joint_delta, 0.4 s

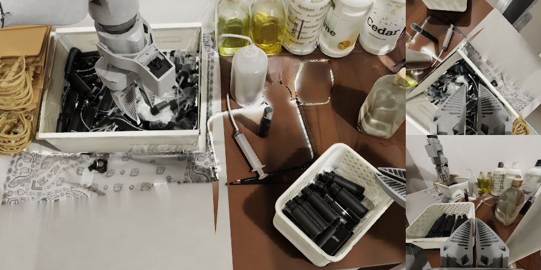R joints -105 -30 42 -115 26 -11 57, 332 -361 101, 67 53 -52, 59 -80 -6, 5. L joints -44 28 111 -86 -10 6 -72, 513 66 121, -4 -1 -100, -66 75 2, 32. Camera 67 -3 894, 44 -5 -90, -11 -99 0

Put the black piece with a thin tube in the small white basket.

R498500498500498499499497 L499470556606474406516502
